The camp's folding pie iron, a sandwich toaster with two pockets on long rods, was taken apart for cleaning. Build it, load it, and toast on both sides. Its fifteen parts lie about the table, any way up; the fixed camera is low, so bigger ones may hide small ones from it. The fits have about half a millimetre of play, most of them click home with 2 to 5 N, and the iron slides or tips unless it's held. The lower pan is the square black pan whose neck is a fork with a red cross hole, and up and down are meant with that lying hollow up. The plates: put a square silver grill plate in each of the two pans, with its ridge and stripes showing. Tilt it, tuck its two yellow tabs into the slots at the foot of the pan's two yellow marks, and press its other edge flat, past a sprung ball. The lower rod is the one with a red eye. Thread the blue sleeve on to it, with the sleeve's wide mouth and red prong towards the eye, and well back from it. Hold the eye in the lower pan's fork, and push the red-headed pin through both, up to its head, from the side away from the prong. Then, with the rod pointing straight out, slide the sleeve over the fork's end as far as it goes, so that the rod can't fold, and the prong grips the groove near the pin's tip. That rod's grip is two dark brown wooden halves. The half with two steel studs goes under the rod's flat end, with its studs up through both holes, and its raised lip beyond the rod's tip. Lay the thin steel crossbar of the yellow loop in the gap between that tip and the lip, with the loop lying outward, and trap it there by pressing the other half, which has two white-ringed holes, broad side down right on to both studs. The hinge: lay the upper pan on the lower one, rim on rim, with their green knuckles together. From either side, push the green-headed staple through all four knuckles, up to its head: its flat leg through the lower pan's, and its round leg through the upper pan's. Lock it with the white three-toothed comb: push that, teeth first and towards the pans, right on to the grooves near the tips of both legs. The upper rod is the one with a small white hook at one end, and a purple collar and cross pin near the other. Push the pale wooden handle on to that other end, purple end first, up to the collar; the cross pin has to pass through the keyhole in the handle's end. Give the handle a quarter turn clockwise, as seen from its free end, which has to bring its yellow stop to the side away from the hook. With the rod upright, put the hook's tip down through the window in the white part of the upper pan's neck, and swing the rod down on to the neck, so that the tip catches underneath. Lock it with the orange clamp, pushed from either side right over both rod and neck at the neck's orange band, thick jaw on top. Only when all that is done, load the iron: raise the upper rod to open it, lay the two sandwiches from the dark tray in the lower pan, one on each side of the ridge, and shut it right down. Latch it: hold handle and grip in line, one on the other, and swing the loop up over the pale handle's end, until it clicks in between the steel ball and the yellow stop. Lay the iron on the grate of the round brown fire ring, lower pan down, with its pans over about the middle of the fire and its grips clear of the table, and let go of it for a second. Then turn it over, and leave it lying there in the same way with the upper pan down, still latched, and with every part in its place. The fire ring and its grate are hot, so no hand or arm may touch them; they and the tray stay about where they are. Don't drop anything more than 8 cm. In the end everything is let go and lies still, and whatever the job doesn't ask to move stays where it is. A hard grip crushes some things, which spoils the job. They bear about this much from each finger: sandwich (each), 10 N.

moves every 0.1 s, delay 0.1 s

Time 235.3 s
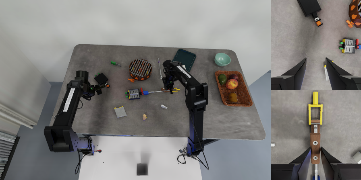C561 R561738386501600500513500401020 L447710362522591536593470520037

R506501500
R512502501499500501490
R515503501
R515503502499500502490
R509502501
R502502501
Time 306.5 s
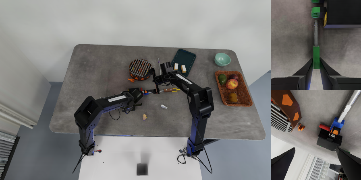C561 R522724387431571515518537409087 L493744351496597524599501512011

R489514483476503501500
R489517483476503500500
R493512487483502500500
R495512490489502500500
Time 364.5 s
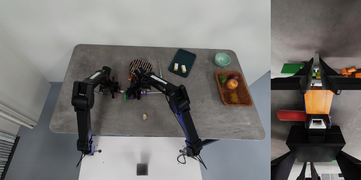C561 R496742378450586497508501400076 L479744382552585501496501600009

R498503498
R498503498
R498503498
R498503498
R498503498
R498503498
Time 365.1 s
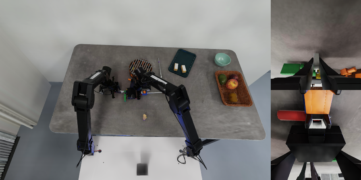C561 R496742378450586497508501400076 L479744383552586502495501600009

R498503498
R498503498
R498503498
R498503498
R498503498
R498503498 L499499500
R498503498
R498503498
R498503498
R498503498
R498503498
R498503498
R498503498
R498503498
R498503498
R498503498
R498503498
R498503498
R498503498
R498503498 L502500500
R498503498 L503500501
R498503498 L504500500
R498503498 L505501499
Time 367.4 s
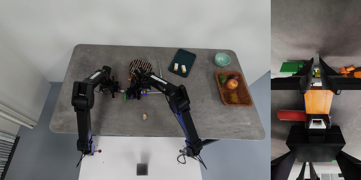C561 R496742378450586497508501400076 L479744383552585502495500600009

R498503498 L505501499
R498503498 L505501499500500500492
R498503498 L506501500
R498503498 L506501500
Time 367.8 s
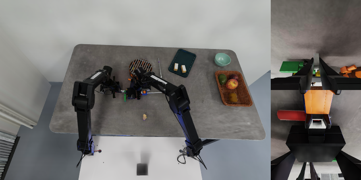C561 R496742378450586497508501400076 L480744383552586502496500600009

R498503498 L507501500
R498503498 L507501500
R498503498 L507501500
R498503498 L506501500
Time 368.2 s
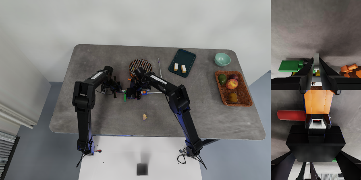C561 R496742378450586497508501400076 L482743383552586502496500600009

R498503498 L508501500
R498503498 L508501500
R498503498 L507501500
R498503498 L506501500
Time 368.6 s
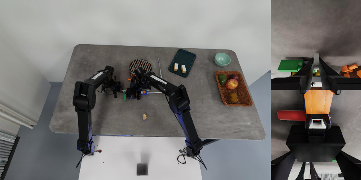C561 R496742378450586497508501400076 L483743383551586503495500600009

R498503498 L506501500
R498503498 L505501500
R498503498 L506501500
R498503498 L505501500
R498503498 L505500500
R498503498 L505500500
R498503498 L505500500
R498503498 L504500500
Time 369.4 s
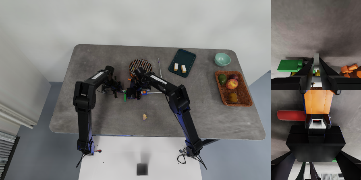C561 R496742378450586497507501400076 L483744383551586502495500600009

R498503498 L504500500
R498503498 L504499500
R498503498 L504500500
R498503498 L504500500
R498503498 L504500500
R498503498 L504500500
R498503498 L502500500500500500514
R498503498 L500500500
R498503498 L499501500500500500512
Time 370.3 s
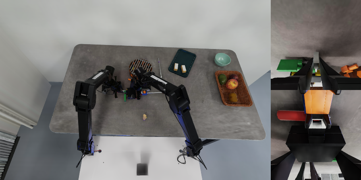C561 R496742378450587497507501400076 L483744383551586503495500600015

R498503498 L497501496
R498503498 L497500496
R498503498 L498501496
R498503498 L498501495
R498503498 L497500495
R498503498 L498500496
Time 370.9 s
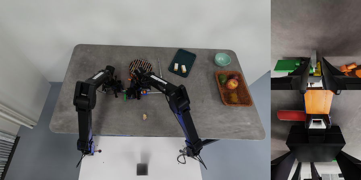C561 R496742378450587497508501400076 L484744384551586504495499600021

R498503498 L493491497
R498503498 L487482497
R498503498 L481476498502502503500
R498503498 L475475501505503505500
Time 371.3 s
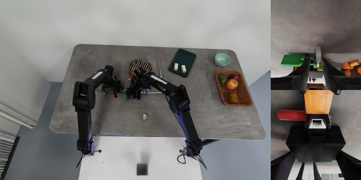C561 R496742378450587497508501400076 L483740382554584501496502600022

R498503498 L472478498509506507500
R498503498 L471481496512509508500
R498503498 L470483494514513509500
R498503498 L469486494515514510500
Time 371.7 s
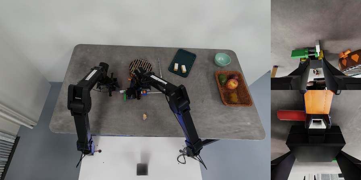C561 R496742378450587497508501400076 L477731381553585505505491599022

R498503498 L469488492515515510500
R498503498 L470488493516515511500
R498503498 L471489492516516511500
R498503498 L471489492516516512500
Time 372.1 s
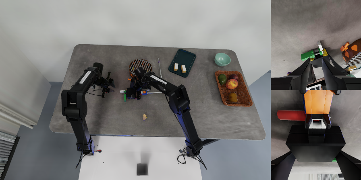C561 R496742378450587497508501400076 L469725377549587510525475594022

R498503498 L471490491515515512500
R498503498 L471490491515515512500
R498503498 L471491490514516513500
R498503498 L472491490514516513500
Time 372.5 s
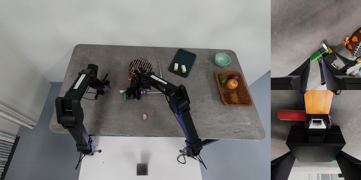C561 R496742378450586497508501400076 L462721372544588516545463581022

R498503498 L472492489514516514500
R498503498 L472492489514516514500
R498500498 L473493489514516515500
R499496497 L473493488513515515500
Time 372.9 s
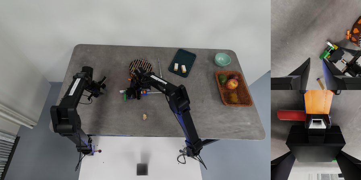C561 R496742378450587497508501400076 L455718367539590521565457563022

R492497486 L474493488513515515500
R486498475 L474494488512516515500
R481499465 L474495487512516515500
R478500458496498501490 L474495487512516516500
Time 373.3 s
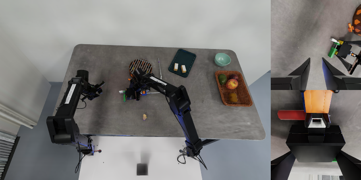C561 R494742377451587502507506400076 L449716362533591527580458542022

R479500455494498501490 L475495486511516517500
R481500456494498501490 L476496486510516517500
R483500457494499501490 L482497492507510512500
R485500460494499501490 L487498498504503508500
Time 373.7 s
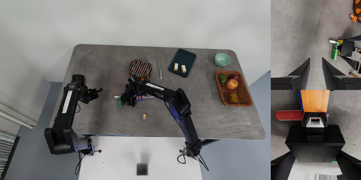C561 R487742366450587503508508401076 L444714356527591531592466520022

R489500467493499500490 L490499502502500505500
R500500500500500500490 L500500500500500500500
R500500500
hold
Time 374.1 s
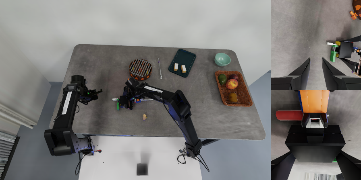C561 R484742362450586502508508401076 L445714355528591531593466517022

R503500500 L493499501501499503500
R504500501 L493500501501498503500
R504500501 L493500501501498503500
R504500502 L495499501
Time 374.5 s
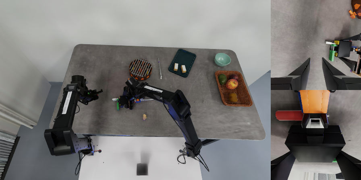C561 R484742362449586502508507401076 L445715355528591530593466517022

R504500502 L497499502
R503501501 L499499501
R503500500
R502500499
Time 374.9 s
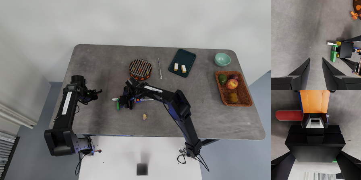C561 R484742362449586502508507401076 L444714355526591531593467517022

R502501499
R502501499
R502496499
R503491500498500499490
R503487501
R501483501496501501490
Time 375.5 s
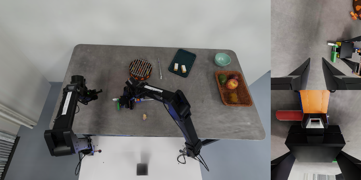C561 R486742362452588501509506401076 L444714356526591531593467517022

R494484492497500503490
R487484484498500505490
R483485478499500506490
R482485475498499506490
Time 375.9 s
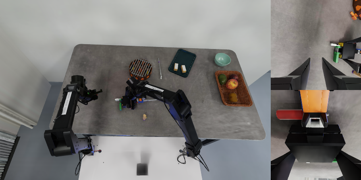C561 R489742361456590501507505400076 L444714356526591532593467517022

R482485480498499507490
R485489488498500507490
R487492494498500507490
R487492495498500507490
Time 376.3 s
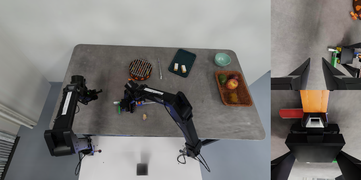C561 R487742356456590501508505400076 L444714356526591531593467517022

R487494496497500507490
R487497496497500507490
R487497496497500506490
R487498496498500506490
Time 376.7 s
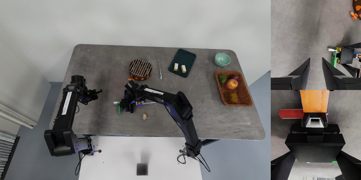C561 R487742356455589501508505400076 L444714356526591531593467517022

R487499496498500506490
R488501496498500506490
R488502495498499505490
R488501495498499505490
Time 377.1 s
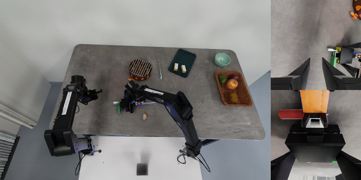C561 R486742356454589501507505400076 L444714356526591531593467517022

R489501495498499504490
R489501495498500504490
R490501495498500504490
R490501495498500504490
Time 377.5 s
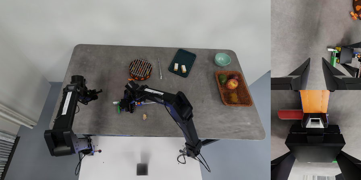C561 R486742356453588501507505400076 L444714356526591531593467517022

R490501495498499504490
R490501495498499503490
R490501495498499503490
R491501495498500503490
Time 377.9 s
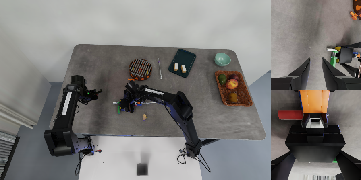C561 R486742356453588501507505400076 L444714356526591531593467517022

R491501495498500503490
R491501495498500503490
R491501495498499503490
R491501495498499503490
R491501494498500503490
R492501494498500503490
R492501495498500503490
R495501496498500502490
R498500498499500501490
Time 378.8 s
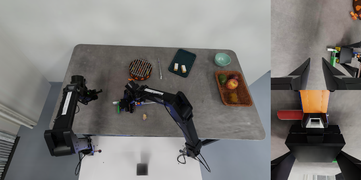C561 R486742356452588501507505400076 L444714356526591531593467517022

R501500499
R504500501500501499490
R503500500
R502501499
R501500500500500499514
